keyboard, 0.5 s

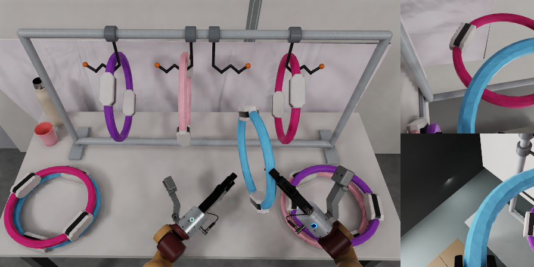R 163 672 410, -68 -62 40, -15 64 75, 23. L 89 883 508, 70 -10 71, 4 -98 -18, 55. Camera 1008, -1 79 62, 100 1 0

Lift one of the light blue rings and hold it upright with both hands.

R> x23 L> d40 w19 i1 x3
